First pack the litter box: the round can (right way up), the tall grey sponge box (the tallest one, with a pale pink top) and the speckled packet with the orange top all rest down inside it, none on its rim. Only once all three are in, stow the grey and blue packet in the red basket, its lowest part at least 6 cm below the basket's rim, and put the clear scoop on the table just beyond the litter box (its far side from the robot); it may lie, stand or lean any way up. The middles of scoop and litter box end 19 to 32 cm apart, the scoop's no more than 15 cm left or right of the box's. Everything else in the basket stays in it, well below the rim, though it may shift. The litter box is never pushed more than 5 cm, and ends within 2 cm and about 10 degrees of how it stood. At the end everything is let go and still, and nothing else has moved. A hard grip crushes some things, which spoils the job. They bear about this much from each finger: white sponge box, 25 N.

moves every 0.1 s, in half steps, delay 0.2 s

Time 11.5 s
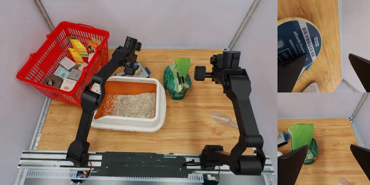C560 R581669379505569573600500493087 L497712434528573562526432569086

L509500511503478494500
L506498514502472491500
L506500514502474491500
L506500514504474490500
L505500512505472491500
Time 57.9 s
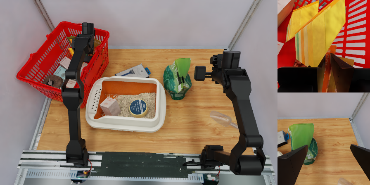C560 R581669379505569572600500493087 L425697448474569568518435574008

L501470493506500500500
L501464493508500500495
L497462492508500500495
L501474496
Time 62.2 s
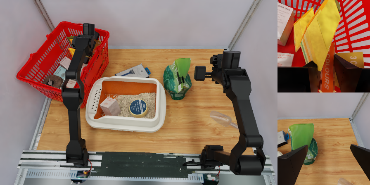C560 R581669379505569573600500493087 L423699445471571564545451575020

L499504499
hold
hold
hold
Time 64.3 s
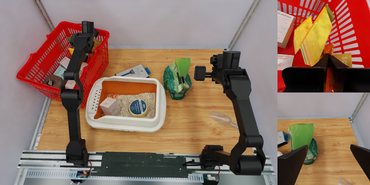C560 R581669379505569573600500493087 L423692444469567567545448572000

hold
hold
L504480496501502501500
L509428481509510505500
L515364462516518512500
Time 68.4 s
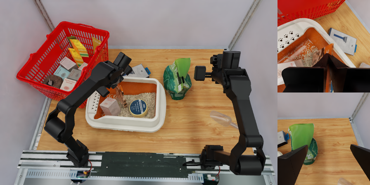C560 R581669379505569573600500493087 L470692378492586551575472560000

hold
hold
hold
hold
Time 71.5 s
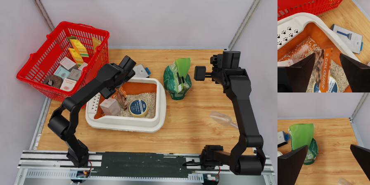C560 R581669379505569573600500493087 L471694376490587549576475560049

L500484497
L500494500
hold
hold
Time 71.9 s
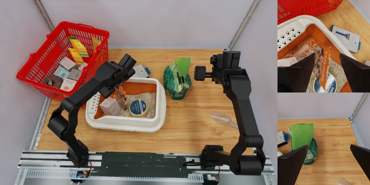C560 R581669379505569573600500493087 L471690375490586549576475559049

L496494513501502501500
L487478545504506504500
L473460578508512510500
L458448594509516511500
L454452587509514511500
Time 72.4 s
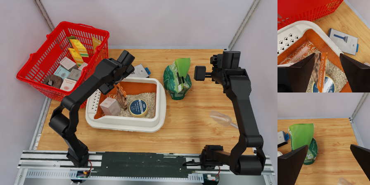C560 R581669379505569573600500493087 L469687381490585551578475557049

L465468557506510508500
L486488525503504506500
L497498506
hold
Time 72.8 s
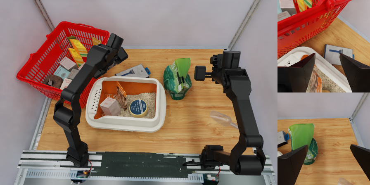C560 R581669379505569573600500493087 L461680396489582556584478549049

hold
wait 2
L506510505499504501500
L522530523493516505500
L543562542486530509500
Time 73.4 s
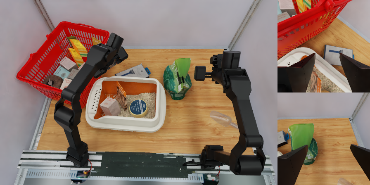C560 R581669379505569573600500493087 L462680396489582556584478549049

L562590556482544514500
L571612561481552515500
L571626561481556515500
L565628553482554514500
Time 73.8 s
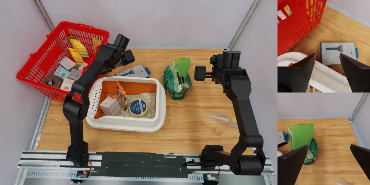C560 R581669379505569573600500493087 L470694404495586550595488530049

L557618541485550511500
L544598529489540506500
L526562516493524505500
L509524508499508501500
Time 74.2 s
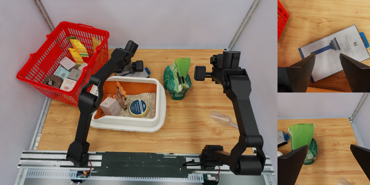C560 R581669379505569573600500493087 L482719413504592539600497496049

hold
hold
hold
hold
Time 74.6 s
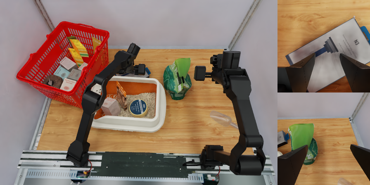C560 R581669379505569573600500493087 L484725415506593537599498488049

hold
L500510500500500500531
L504520498500502500531
L504526498500502500523
L503526500
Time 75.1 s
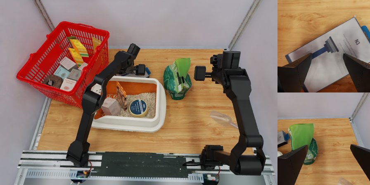C560 R581669379505569573600500493087 L484726415506593537599498488073

L503514500
L501508499
L499504510503506500500
L497502521506512500500
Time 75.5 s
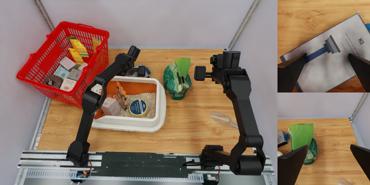C560 R581669379505569573600500493087 L484729415506592538599498488084

L494504527506514500500
L496504529506514500500
L494502530504512501500
L493504529504514501500
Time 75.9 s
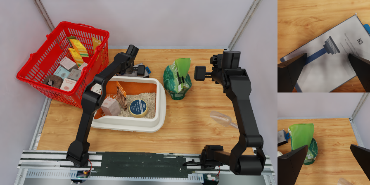C560 R581669379505569573600500493087 L484728419510591540598498481084

L493504529506514500500
L496502529507514498500
L494502527506512500500
L494504527506514500500
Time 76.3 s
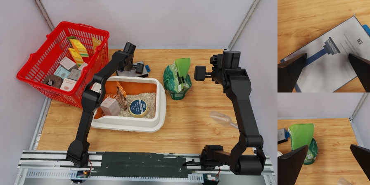C560 R581669379505569573600500493087 L483728425514589543596498471084

L494504527506514500500
L494504527506514500500
L495504517503508500500
L497506516503508500500
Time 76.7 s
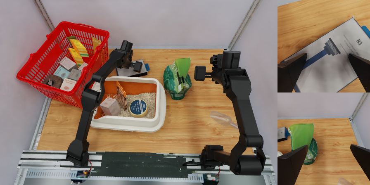C560 R581669379505569573600500493087 L482728430520587545593499463084

L497504519504508498500
L497502519503508500500
L495506517501508499500
L497506516503508500500
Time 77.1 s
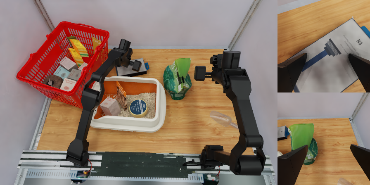C560 R581669379505569573600500493087 L482728434523586546590499457084

L494506516503508500500
L498506511
L499502504
L497504500
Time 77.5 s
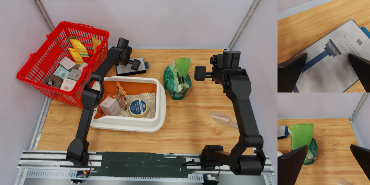C560 R581669379505569573600500493087 L481728437526584547588499453084

L497494500501502499500
L499482499504500498500
L497482500
L500478500504500498500
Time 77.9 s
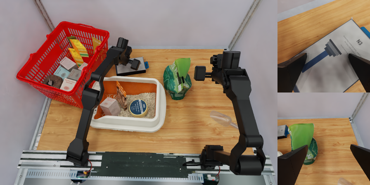C560 R581669379505569572600500493087 L481728437527584547588499452084

L500474500507502498500
L500480500
L503490500
hold
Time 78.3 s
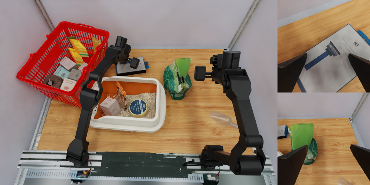C560 R581669379505569572600500493087 L480724438527582550588500452084

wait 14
L500500500
L499498499500504503500
L496496499503508506500
L496494499506514508500
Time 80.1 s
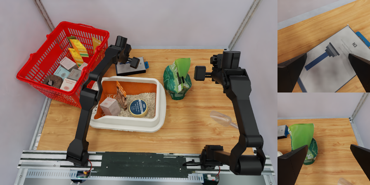C560 R581669379505569573600500493087 L481723438528582550587500451084

L496492496508518512500
L493488496509522517500
L491488495510526519500
L491486495511530521500
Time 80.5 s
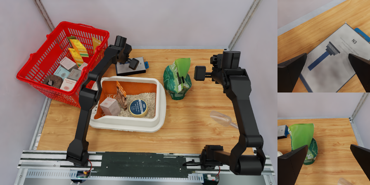C560 R581669379505569573600500493087 L480722437528582550582508443085

L491488492512532522500
L488486492514534523500
L488486492514536526500
L490484491516538528500
